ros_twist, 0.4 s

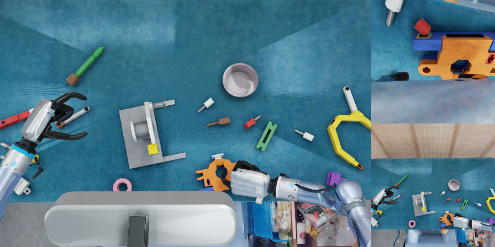R 275 -192 64, 29 5 -96, -22 98 -1, 76, tips -22 79 133, -34 139 146, -35 76 91, -47 74 74, -61 70 60. L 395 223 270, 4 -98 -17, 96 0 27, 79, tips 14 79 137, 30 142 150, 31 83 91, 43 84 73, 56 79 58. Camera 235 -33 1152, 16 0 -99, 1 -100 0

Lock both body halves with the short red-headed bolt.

right_twist: {linear: {x: 0.129, y: 0.014, z: 0.058}, angular: {x: -0.71, y: 0.26, z: -0.42}}
right_gripper: {position: 0.059}
right_thumb: {thumb_x: 0.002, thumb_y: 0.007, thumb_z: -0.006}
right_index: {index_x: -0.001, index_y: -0.016, index_z: 0.000}
right_middle: {middle_x: 0.000, middle_y: 0.000, middle_z: 0.000}
right_ring: {ring_x: 0.000, ring_y: 0.000, ring_z: 0.000}
right_little: {little_x: 0.000, little_y: 0.000, little_z: 0.000}
left_twist: {linear: {x: 0.000, y: 0.000, z: 0.000}, angular: {x: 0.00, y: 0.00, z: 0.00}}
left_gripper: {position: 0.083}
left_thumb: {thumb_x: 0.000, thumb_y: 0.000, thumb_z: 0.000}
left_index: {index_x: 0.000, index_y: 0.000, index_z: 0.000}
left_middle: {middle_x: 0.000, middle_y: 0.000, middle_z: 0.000}
left_ring: {ring_x: 0.000, ring_y: 0.000, ring_z: 0.000}
left_little: {little_x: 0.000, little_y: 0.000, little_z: 0.000}
